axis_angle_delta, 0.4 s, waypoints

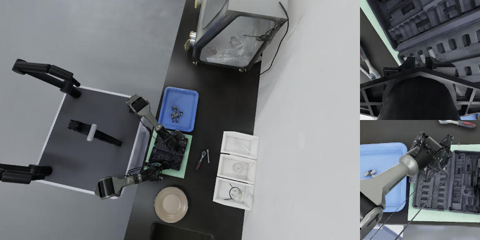R 267 -75 30, 3 35 -94, 100 5 5, 0. L 371 47 46, 31 -9 -95, -82 48 -31, 17. Camera 400 -88 1337, -4 25 -97, 98 20 1

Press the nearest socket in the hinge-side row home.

right position: -0.3 -0.1 -1.1; rotation: -0.66 0.71 -0.23 0.6
left position: -0.1 0.2 -1.8; rotation: 0.78 0.59 -0.23 1.1; gripper: 1.7
